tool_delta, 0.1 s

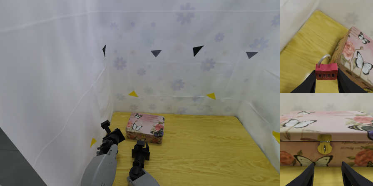R 20 733 542, 18 11 98, 98 0 -18, 40. L -136 650 551, 1 50 87, 87 -43 24, 31. Base. Camera 776, 0 55 83, 100 0 0

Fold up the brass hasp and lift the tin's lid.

R501501507499499502499 L500500500500500500489 B500500500
